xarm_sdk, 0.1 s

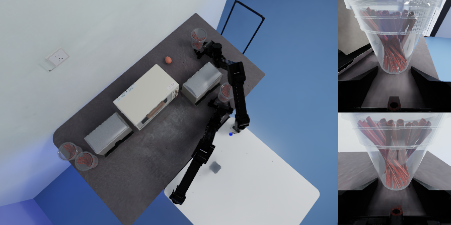R 600 -584 9, 94 -6 -33, -7 -100 -1, 87. L 195 -375 8, 32 -88 -35, -94 -33 -1, 87. Camera 154 203 1314, 18 -19 -96, -72 -69 0
right.set_servo_cartesian([600.5, -584.1, 8.5, -178.8, -70.6, -4.9])
right.set_gripper_position(846)
left.set_servo_cartesian([194.9, -374.6, 7.9, -178.8, -69.7, -71.6])
left.set_gripper_position(841)

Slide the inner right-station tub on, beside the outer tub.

right.set_servo_cartesian([569.0, -581.6, 12.8, -178.7, -70.7, -5.2])
right.set_gripper_position(850)
left.set_servo_cartesian([184.5, -345.9, 16.8, -178.6, -70.5, -71.6])
left.set_gripper_position(850)
